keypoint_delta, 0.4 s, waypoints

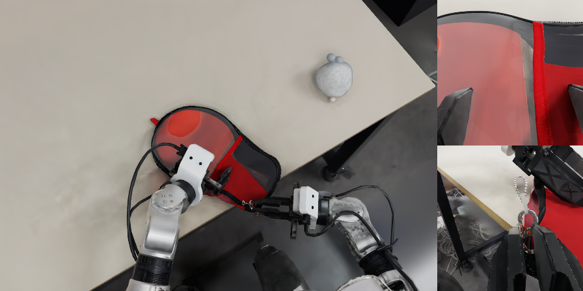R 76 802 165, -98 14 12, 12 1 99, 7. L -9 810 260, 47 56 68, 84 -4 -54, 69. Camera 844, 0 94 34, 100 0 0

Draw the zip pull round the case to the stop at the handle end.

R505499507502500515502501501 L498508496495510494502513488
